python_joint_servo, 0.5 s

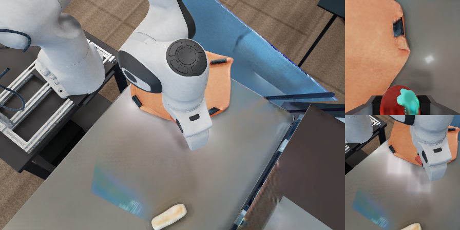R joints 7 -3 -4 -164 1 160 -11, 349 23 79, -2 1 -100, 85 -52 -3, 35. Camera 502 -226 795, -22 31 -92, 81 58 0
arm.servo_j([0.129, -0.059, -0.066, -2.869, 0.016, 2.787, -0.189])
arm.gripper.move(0.035)

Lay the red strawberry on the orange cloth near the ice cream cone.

arm.servo_j([0.255, 0.095, 0.073, -2.843, -0.024, 2.940, 0.184])
arm.gripper.move(0.000)
